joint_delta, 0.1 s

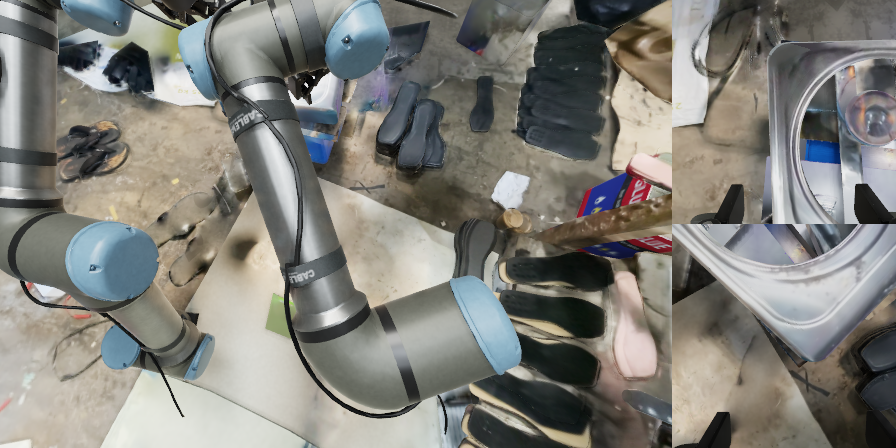R joints -65 -105 -57 -104 92 -17, 597 -167 453, 8 7 -99, 67 -75 0, 87. L joints -95 -121 -38 -96 91 -2, 736 110 457, 30 -1 -95, -6 -100 0, 75. Camera 190 -261 980, 22 8 -97, 11 -99 -5

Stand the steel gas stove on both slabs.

done
